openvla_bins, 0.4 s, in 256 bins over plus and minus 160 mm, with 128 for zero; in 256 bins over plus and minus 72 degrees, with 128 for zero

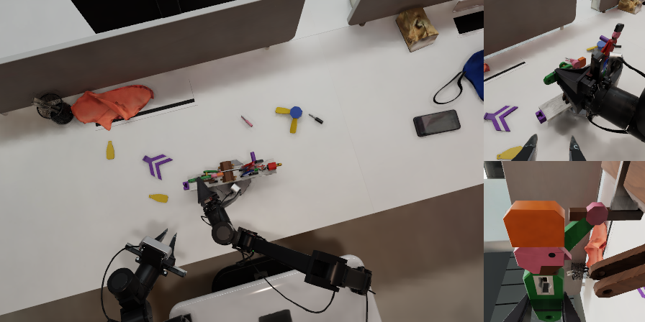R -127 65 1153, -46 -86 23, 3 24 97, 24. L -194 201 1022, 38 -73 56, 91 42 -7, 24. Camera 1353, 0 -16 -99

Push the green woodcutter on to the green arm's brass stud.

129 127 129 128 129 128 0 128 128 128 128 128 128 73
